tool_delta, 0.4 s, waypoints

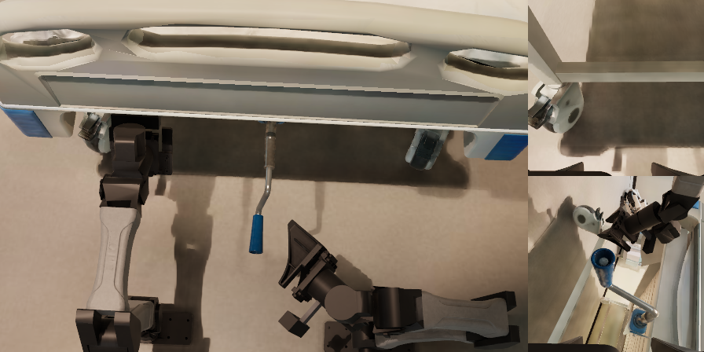R 65 1246 340, -69 22 70, -29 -96 1, 74. L -248 1391 548, 2 67 74, 100 2 -5, 74. Camera 1618, 0 94 34, 100 0 0

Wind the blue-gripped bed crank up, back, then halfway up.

R498488499505499495500 L500500500500500500500
